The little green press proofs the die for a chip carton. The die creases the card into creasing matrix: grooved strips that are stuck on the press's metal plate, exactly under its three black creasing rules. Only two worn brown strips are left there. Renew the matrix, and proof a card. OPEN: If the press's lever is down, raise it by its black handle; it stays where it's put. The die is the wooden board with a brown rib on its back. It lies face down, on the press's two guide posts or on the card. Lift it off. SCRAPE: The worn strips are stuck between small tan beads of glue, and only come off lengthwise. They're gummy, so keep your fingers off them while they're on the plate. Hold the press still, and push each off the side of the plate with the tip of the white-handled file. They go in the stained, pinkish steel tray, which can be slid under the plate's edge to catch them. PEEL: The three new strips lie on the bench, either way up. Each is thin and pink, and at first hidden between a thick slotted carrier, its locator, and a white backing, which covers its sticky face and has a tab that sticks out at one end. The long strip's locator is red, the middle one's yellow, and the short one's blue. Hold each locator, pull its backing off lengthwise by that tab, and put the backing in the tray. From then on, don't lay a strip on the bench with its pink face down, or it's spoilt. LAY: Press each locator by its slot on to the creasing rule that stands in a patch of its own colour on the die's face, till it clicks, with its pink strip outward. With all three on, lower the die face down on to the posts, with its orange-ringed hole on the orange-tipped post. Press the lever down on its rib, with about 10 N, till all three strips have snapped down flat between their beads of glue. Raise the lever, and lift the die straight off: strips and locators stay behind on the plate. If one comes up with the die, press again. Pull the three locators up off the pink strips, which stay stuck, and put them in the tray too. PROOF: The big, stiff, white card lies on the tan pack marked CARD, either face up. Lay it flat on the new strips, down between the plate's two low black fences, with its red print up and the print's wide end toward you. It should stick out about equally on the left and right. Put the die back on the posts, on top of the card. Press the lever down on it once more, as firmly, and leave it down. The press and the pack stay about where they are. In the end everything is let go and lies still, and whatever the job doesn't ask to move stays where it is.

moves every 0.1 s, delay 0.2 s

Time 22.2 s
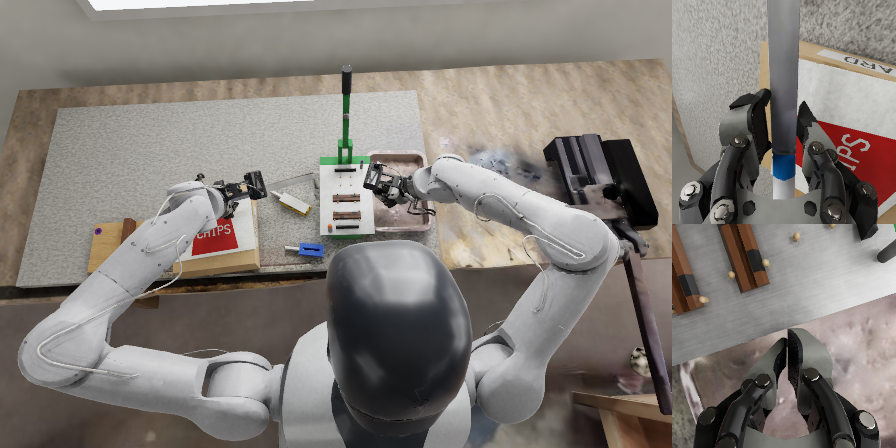C570 R530745361441579517528500596000e610655298 L432726351507586550522548415021e394654252

L504495488504510501490
L503498492502507501490
L502501494502505501490
L502504497501503501490
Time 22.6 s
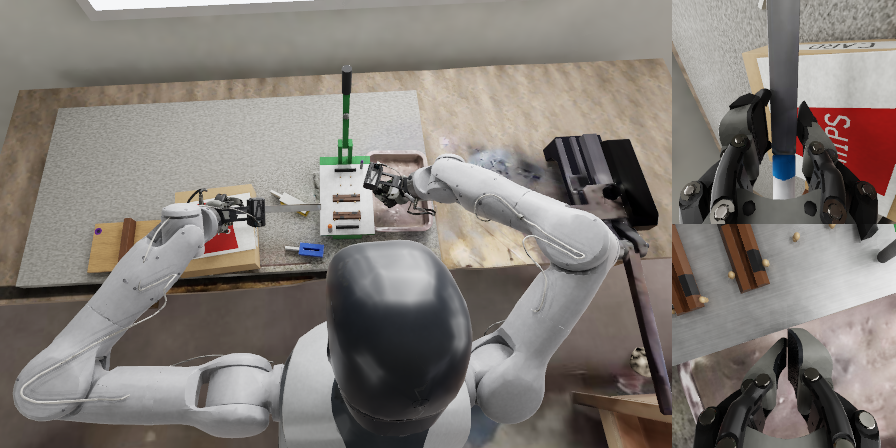C570 R530745361441579517528500596000e610655298 L434724344513583554498554416021e388666241

L503507499
L502507500500499502490
L502507499500498504490
L503505499500498504490
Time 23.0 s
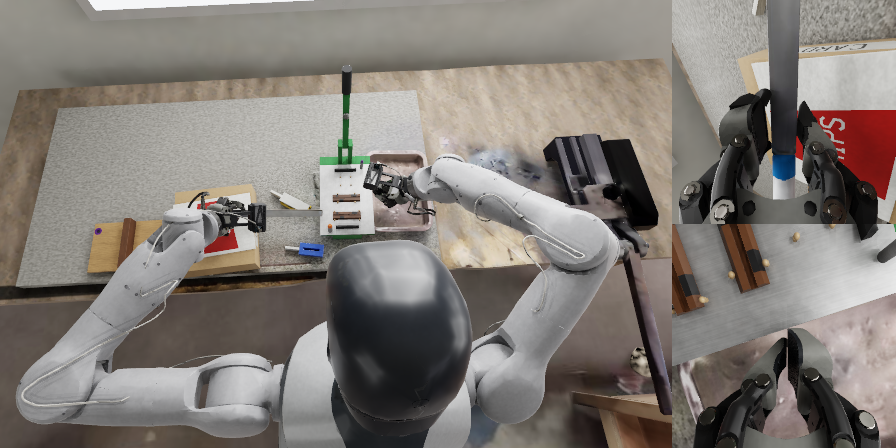C570 R530745361441579517528500596000e610655298 L435726343514583554495555417021e387668240

L503504499500498503490
L506503499
L509502499e506482508
L506501499e505486505
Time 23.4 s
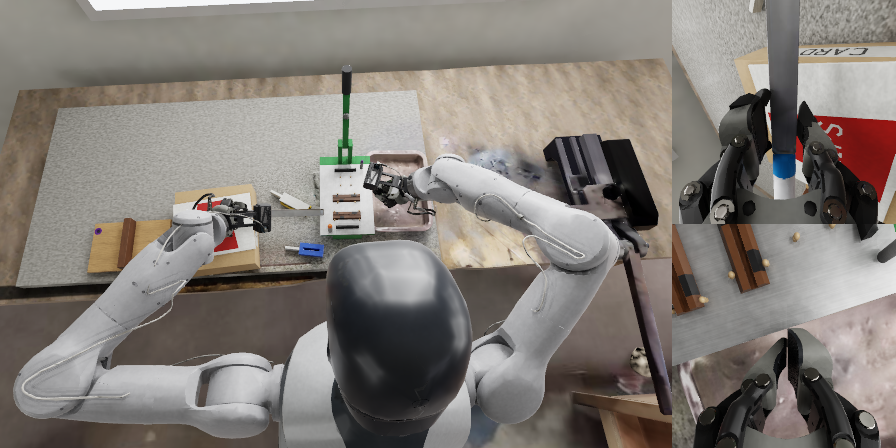C570 R530745361441579517528500596000e610655298 L436727343509583555496556417022e388664242

hold
hold
hold
L505501499500500502490
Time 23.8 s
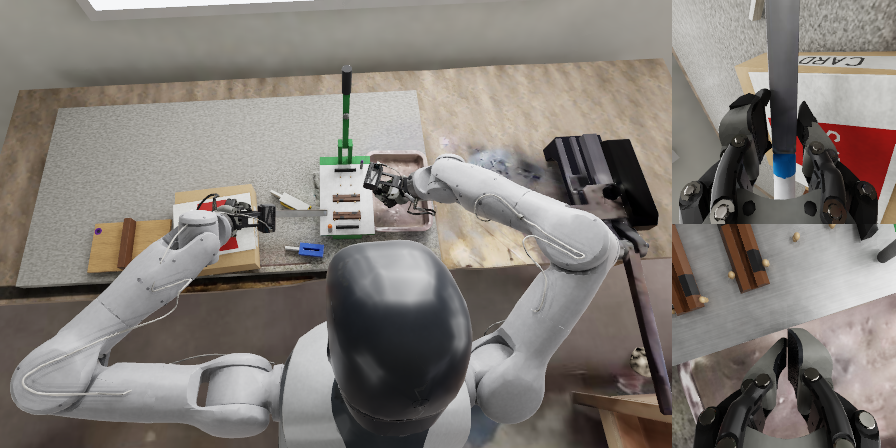C570 R530745361441579517528500596000e610655298 L438728343508583555495556417022e390660244

L510501499
L514501499
L515500499500499501490
L518500500
L524501500500500501490
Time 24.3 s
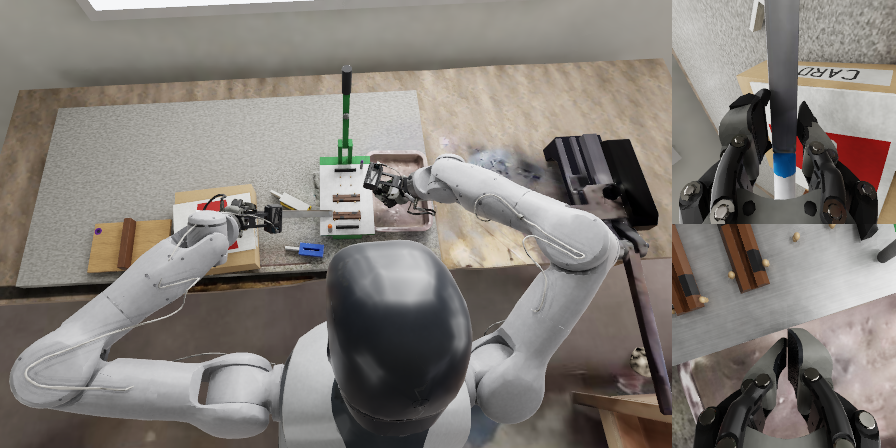C570 R530745361441579517528500596000e610655298 L442728343506583555495556417022e392656247

L526501500
L527500499499501502490
L528501499
L530501500500500501490
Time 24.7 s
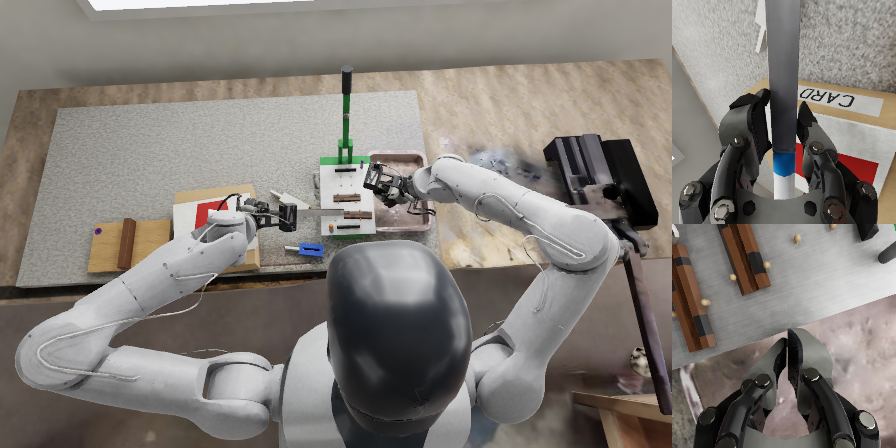C570 R530745361441579517528500596000e610655298 L451728343504583556496556417022e398648254

L536501499
L542500499500501502490
L542500500
L540500501e527494528
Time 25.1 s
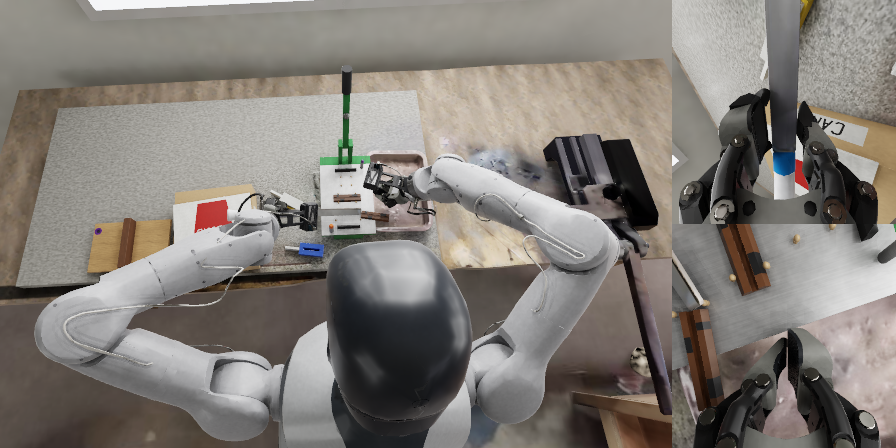C570 R530745361441579517528500596000e610655298 L464728343502583556496556417022e406642264

L530500501e519498520
L521500501
L499494502
L483488501
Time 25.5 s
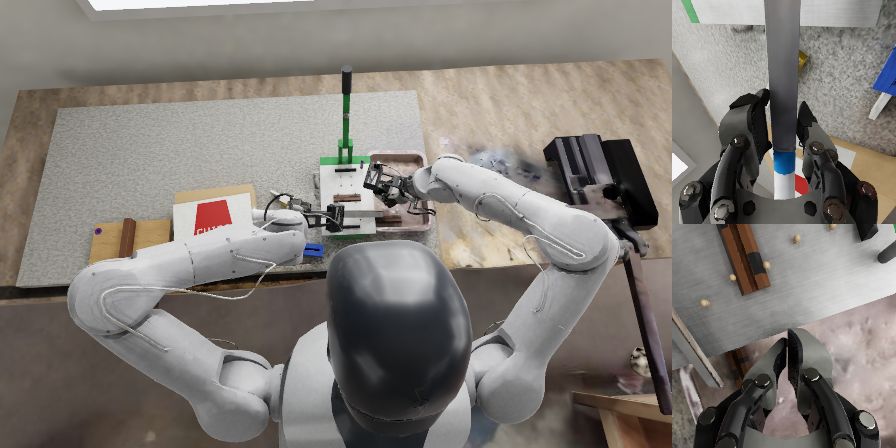C570 R530745361441579517528500596000e610655298 L478728343502583555494555417022e415638273

L468484505
L462483507
R507496500 L451489515501499498490
R514492500 L443493522501499497490
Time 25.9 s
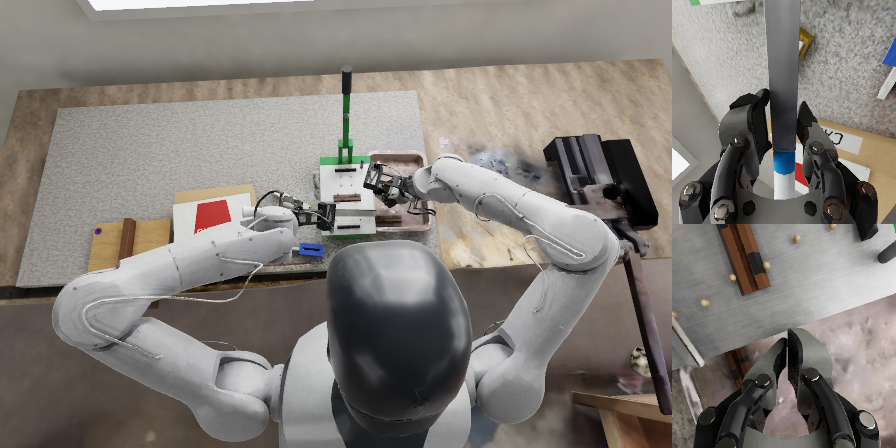C570 R530745361441579517528500596000e610655298 L472725343502584555493555417022e412639269

R515485503 L440499523501498497490
R511481504 L443500523
R505462508501500499500 L454502518
R503446512501500498500 L465501514e489518492
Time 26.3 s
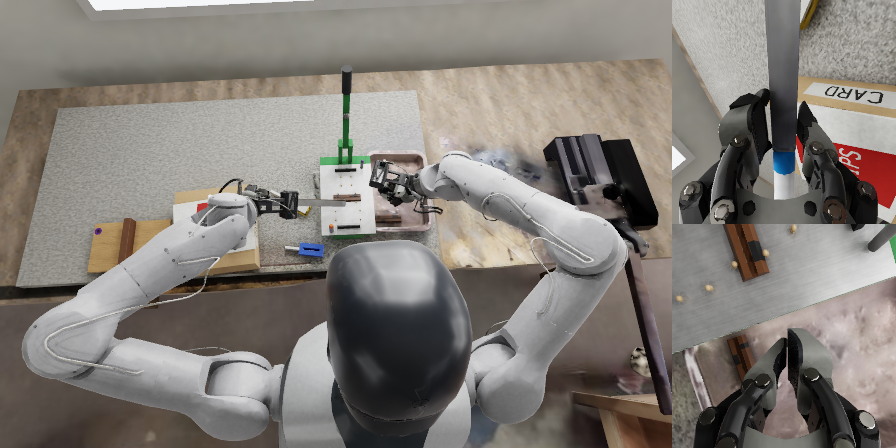C570 R534741361441579516527501596000e612653296 L447723351504583555493555417022e398648257

R500453522 L480502508e493513496
R501471528 L489503506500500498490
R503514524 L496505503
R503546520501501501500e499532521 L498508502
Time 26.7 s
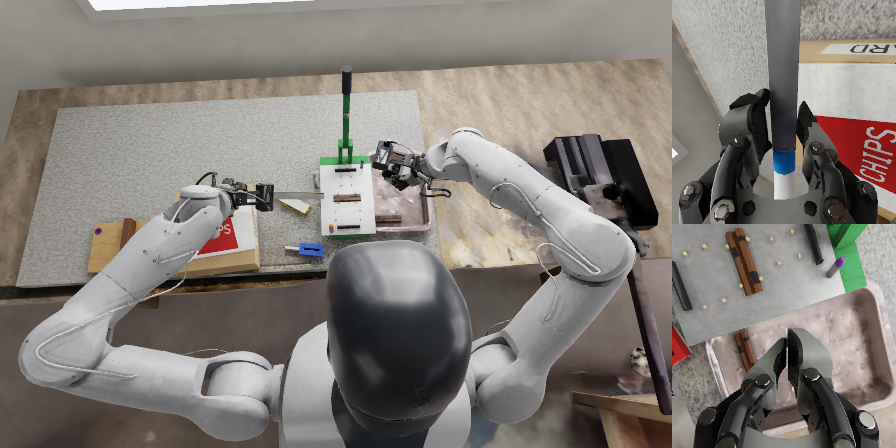C570 R535725367442580516527500596000e611649294 L435724355504583555494555417022e394654254

R500555510e500534520 L501508501500498502490
R495543506 L501507500500497503490
R491525503 L503504500501498503490
R489517500 L503504500500498503490
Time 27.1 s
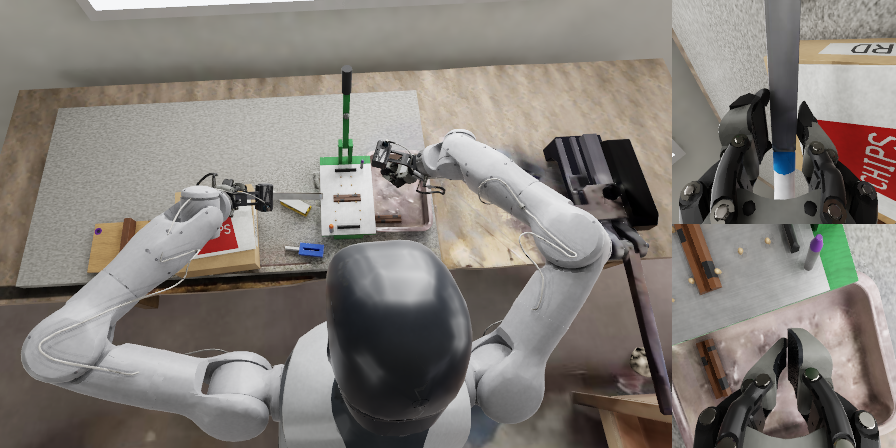C570 R535739374441579517527499596000e608657300 L434727356502583555495555417022e394655255

R488507501 L507502500
R489503500 L510501500500500502490
R494500500 L506501500
L502501500
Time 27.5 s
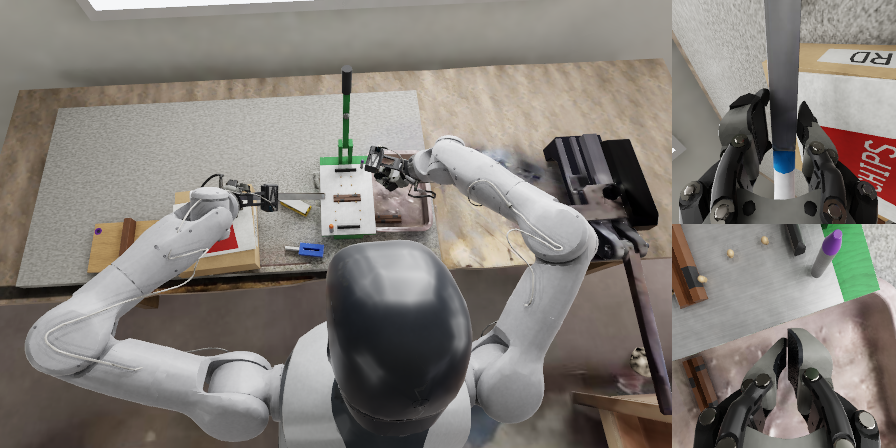C570 R530745374441579517528500596000e606661303 L436728356498583556495556417022e396653257

hold
hold
L504500499500499501490
L507500498500498501490
L513500498
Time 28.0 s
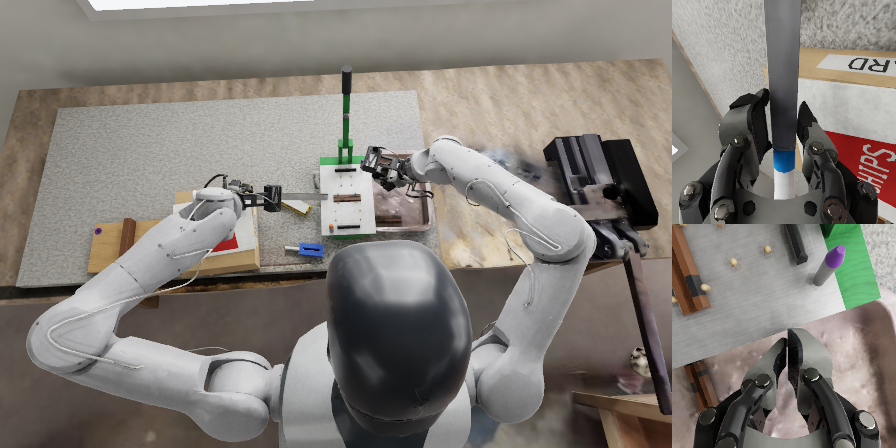C570 R530745374441579517527500596000e605661303 L437728356497583556495556417022e397652259

L515500500
L519500501500499501490
L522500501
L527500500
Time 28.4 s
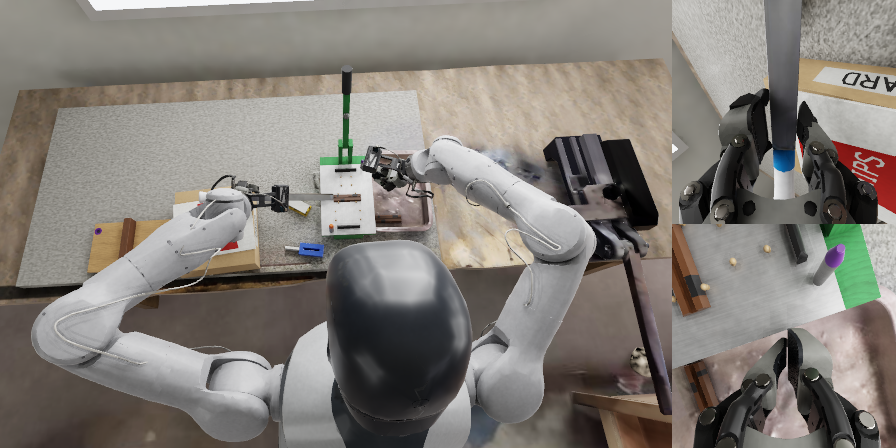C570 R530745374441579517528500596000e605661303 L441728356496583556496556417022e399650261

L528500500500501501490
L529499501
L530500500500500501490
L536500501
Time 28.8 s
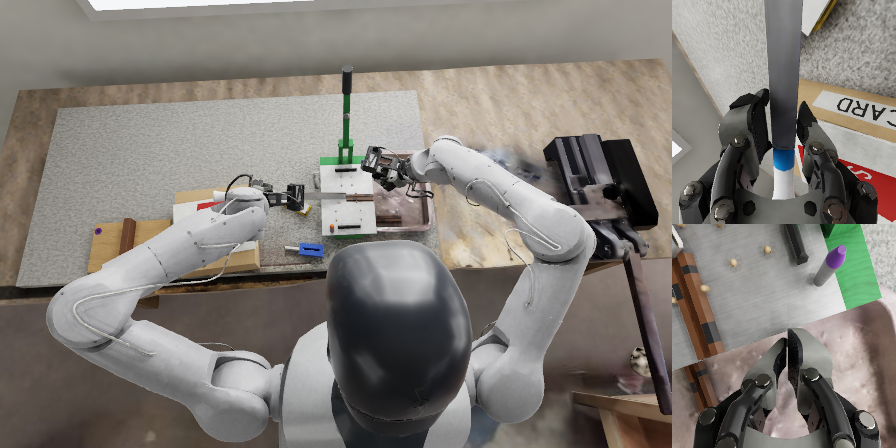C570 R530745374441579517528500596000e605661304 L452728356493583556496556417022e406645269

L543500502500500502490
L544499502
L543500502
L532500502
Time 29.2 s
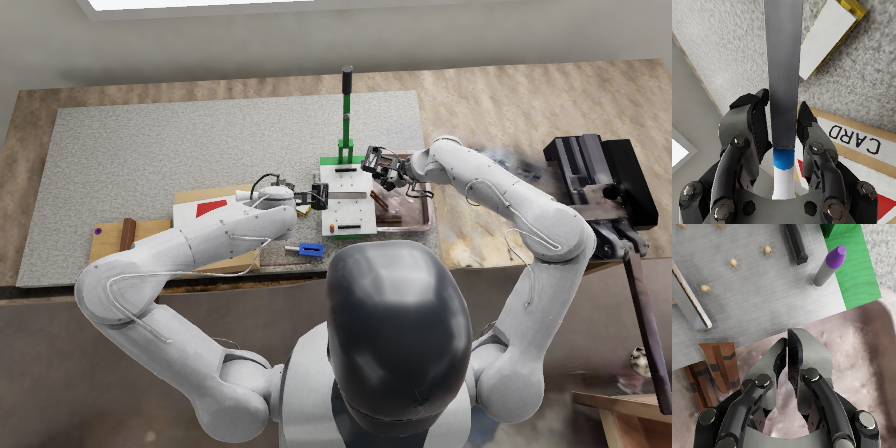C570 R530745374441579517528500596000e605661304 L467728356491583556496555417022e417642277

L522499502
L498491502e494502498
L479485501e478502486
R506493500 L474484501
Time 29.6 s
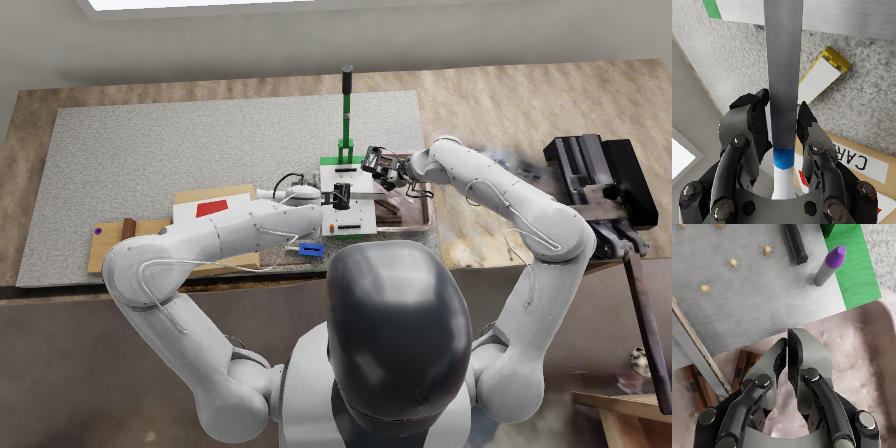C570 R530745374441579517528500596000e605661303 L478728357491583555495555417022e425640283

R512486499 L479486501
R519478500 L489492501
R523474499 L497496501
R519478500 L500498501
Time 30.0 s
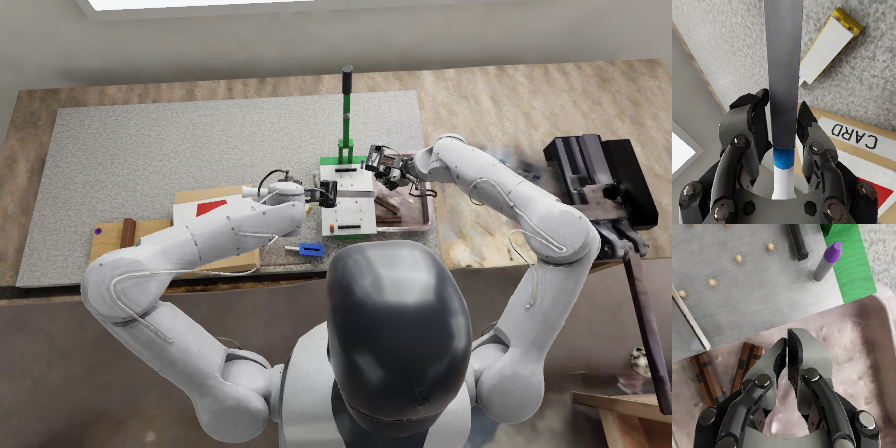C570 R532742373441579516527500596000e607659302 L469723356491583555495555417022e418641278

R515484501 L500498501
R508492500 L488497505502499497490
R504497501 L476497508503498495490
R502499500 L455497513505497491490
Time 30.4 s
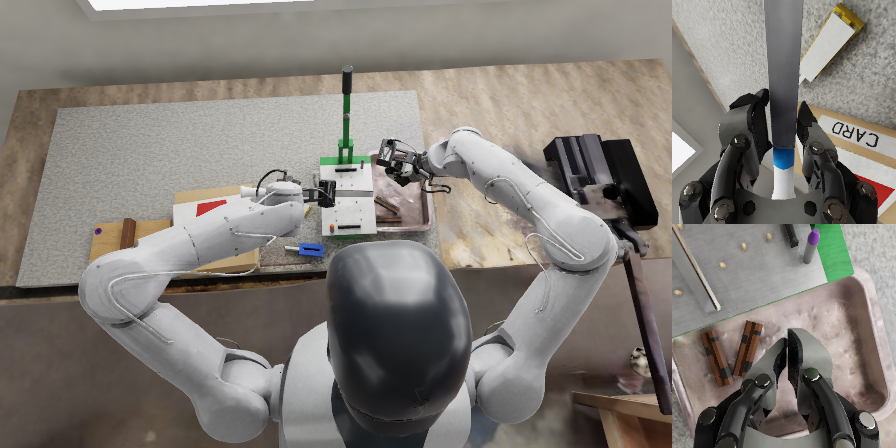C570 R538735373441579517527500596000e611656298 L468723357491583556495555417022e416642276

R502499500 L442496516507497489490
R502499500 L433497517507495488490
R502499501 L435497518507495487490
R502499501e505504499 L434497519506494487490
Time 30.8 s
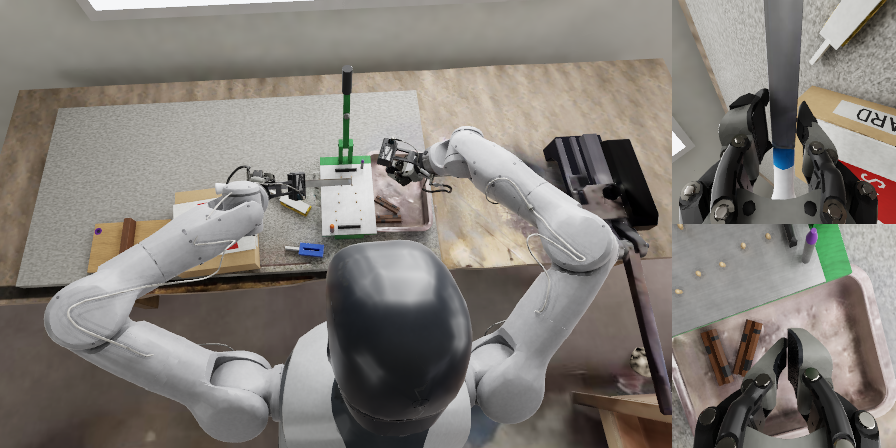C570 R538734373441579517527500596000e611656298 L453722361498579561502561421022e404648267

R502500501e505505500 L433498519506493488490
L435505523501487489490
L437514526496483490490
L444522530489478492490
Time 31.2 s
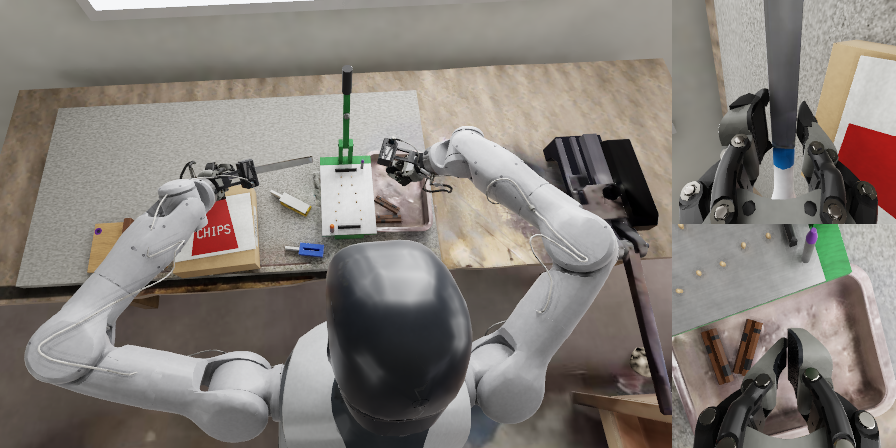C570 R538734373441579517527500596000e612657298 L423722369508573568522565427022e393660255

L448530532484472493490
L457530534482472495490
L461532532481473496490
L471528526486479498490
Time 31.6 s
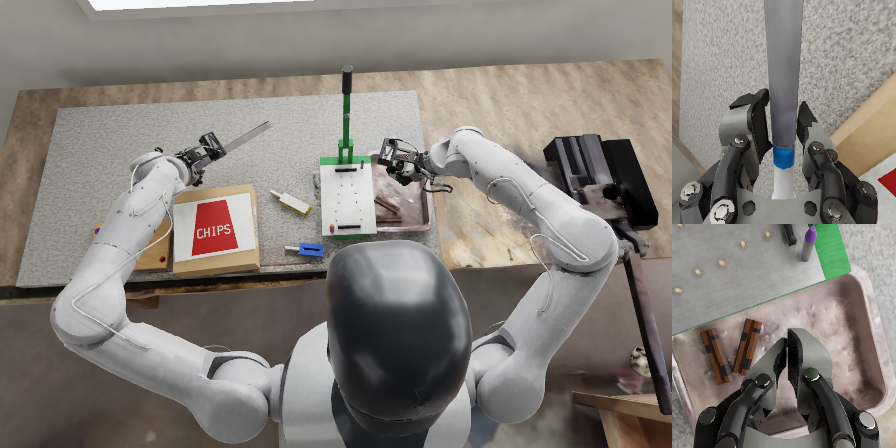C570 R539734373441579517527500596000e612657298 L401732381496584554555547431022e400660270

L478526520490484499490
L487528511495491499490
L494530505499496500490
L497523500
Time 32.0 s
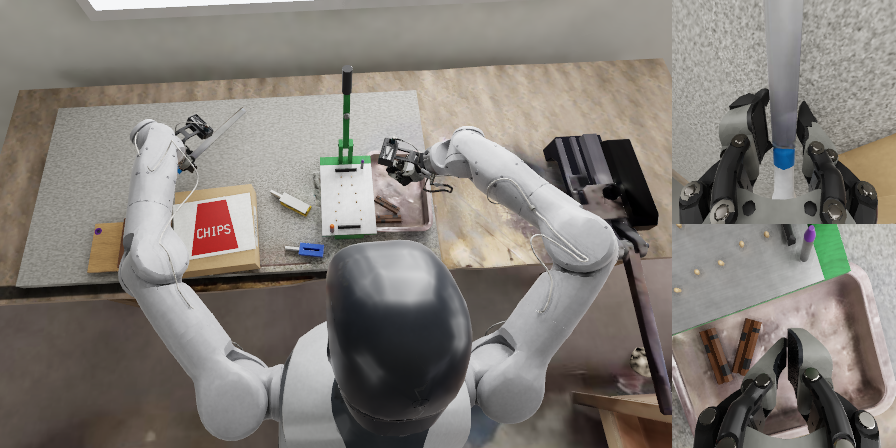C570 R539734373441579517527500596000e612657298 L390743389488593534574532441022e416669292

L499514501
L500506502
hold
hold
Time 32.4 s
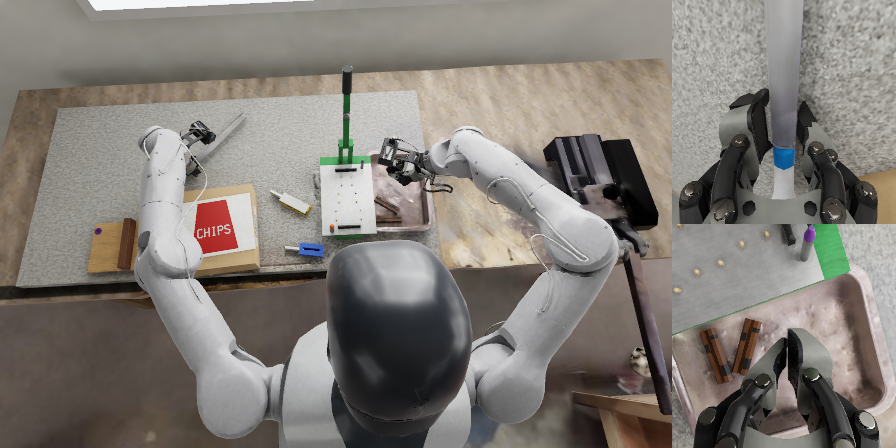C570 R539734373441579517527500596000e612657298 L390751390487594533575531442022e419676295

hold
L499500500501500500515
L499500500500500500515
L500500498499500500512
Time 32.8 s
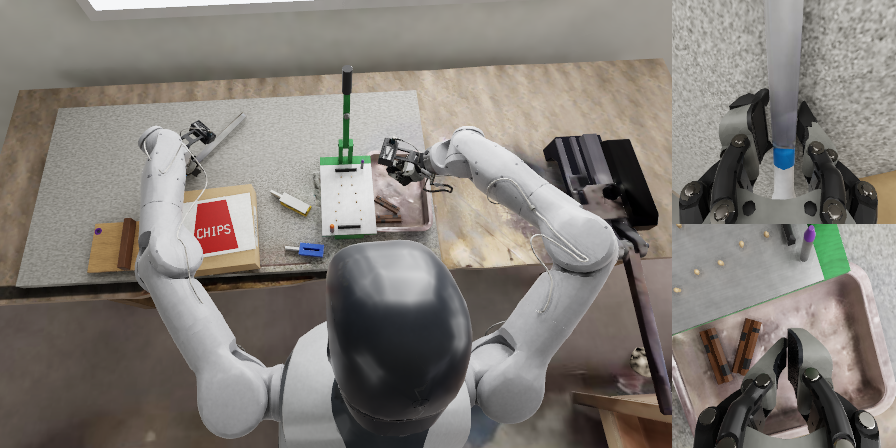C570 R539734373441579517527500596000e612657298 L389752390487593533576531442022e419676295

L501502499
L503491495
L504480490
L511469486500502498500
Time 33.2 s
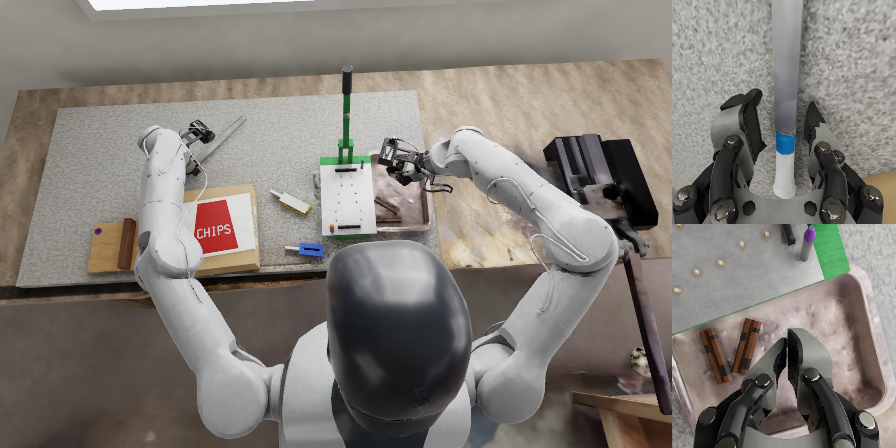C570 R539734373441579517527500596000e612657298 L389751390487593533575531442035e418675294

L519467483500504496500
L534468478500508494500
L545469473499511492500
L551468471498512491500
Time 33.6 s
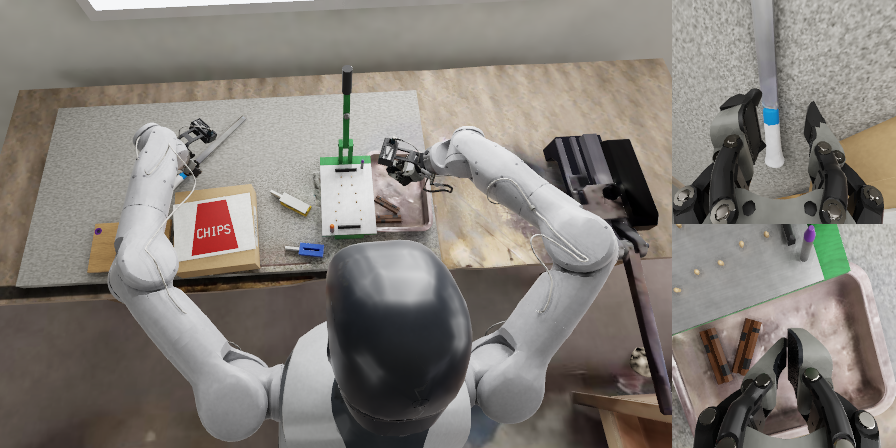C570 R539734373441579517527500596000e612657298 L396741384492594533574528439036e412664287

L551468471499512491500
L551469471499513492500
L552469470499513492500
L553473469499512492500
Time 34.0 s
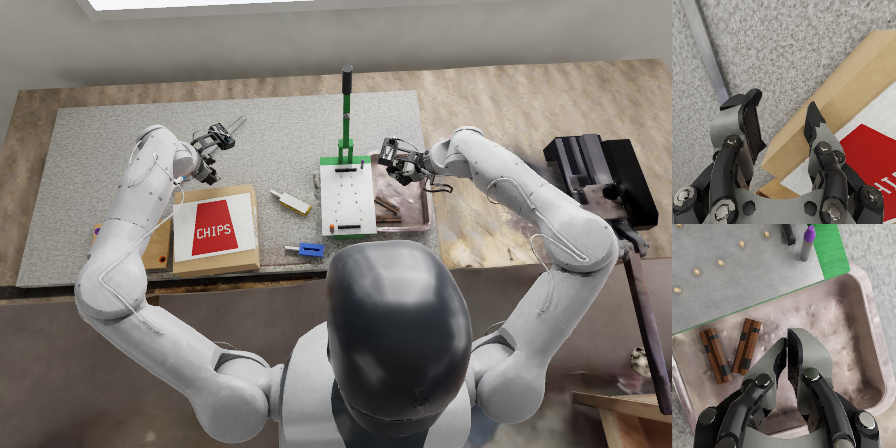C570 R539734373441579517527500596000e612657298 L417729372508595530565517426036e405656276

L553477467498512493500
L553484464498511494500
L553488463498511495500
L552496461498510497500
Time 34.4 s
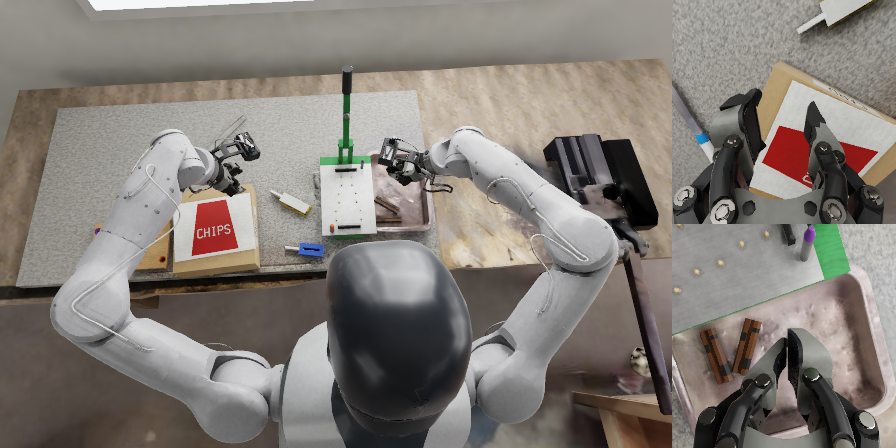C570 R539734373441579517527500596000e612657298 L439720359523594524553509416036e402652269

L552501461498509498500
L551509459497509499500
L549514459498508500500
L547521458498507502500
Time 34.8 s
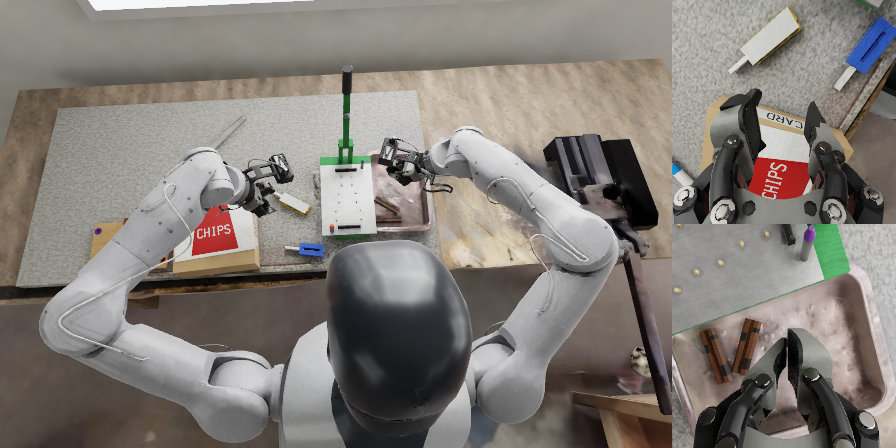C570 R539734373441579517527500596000e612657298 L461720343530594518542504409036e402650266

L545524459498506503500
L544528458497506504500
L543530458497506504500
L538527462497505503500
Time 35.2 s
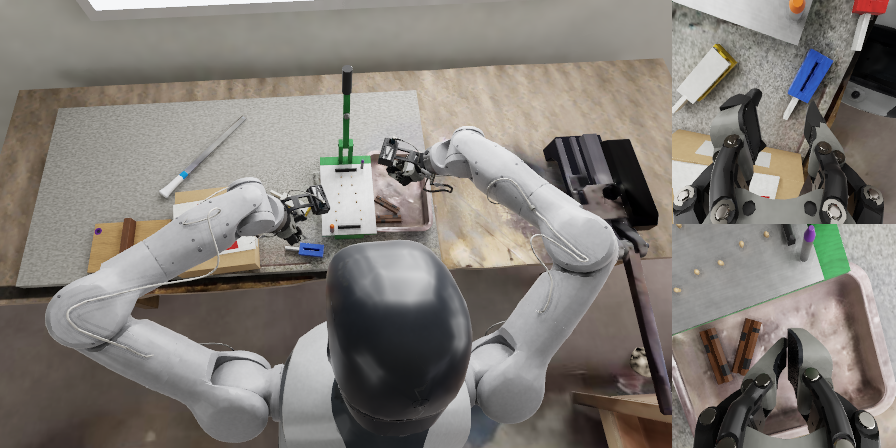C570 R539734373441579517527500596000e612657298 L480728328529595513535502406036e406647269

L533524467497505503500
L522516477498504502500
L514510484499503501500
L507504494
